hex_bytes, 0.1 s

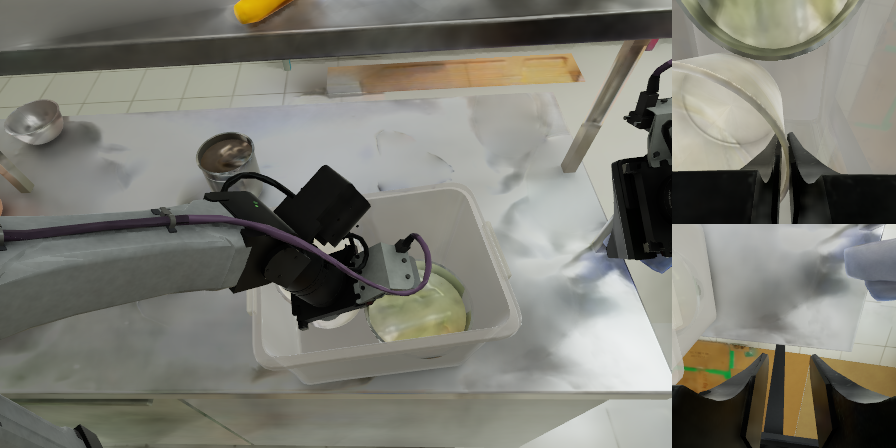R 303 434 259, -4 87 49, 100 0 9, 33. L -49 551 239, 37 92 10, 12 6 -99, 5. Camera 700, -6 82 57, 100 8 0

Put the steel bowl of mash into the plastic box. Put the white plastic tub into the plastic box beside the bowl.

8008008008008008009D47D581085C7FB7FA7FEFFF
